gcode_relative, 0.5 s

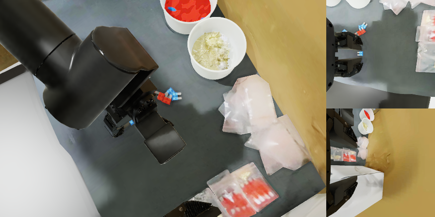R 275 -233 277, 82 10 -56, 12 -99 0, 82. L 235 37 18, -1 0 -100, -99 -16 1, 23. Camera 178 -193 985, 12 22 -97, 88 -47 0

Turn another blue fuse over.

T2 G91 G1 X46.7 Y50.3 Z22.1 A0.0 B-0.2 C-25.6 S22.9
